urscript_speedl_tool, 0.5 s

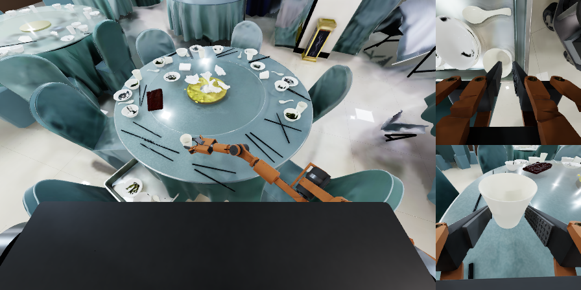R -165 733 479, -76 49 43, 49 -1 87, 56. L -437 1035 111, -14 98 11, 73 18 -66, 18. Base. Camera 823, 1 84 54, 100 -1 0

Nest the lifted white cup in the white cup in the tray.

speedl(in_tool([0.000, 0.000, 0.000, 0.00, 0.00, 0.00]), a=5) # right
rq_move(98) # right
speedl(in_tool([0.026, -0.114, -0.180, -0.01, 0.03, 0.30]), a=5) # left
rq_move(169) # left
set_base([0.000, 0.000, 0.003])
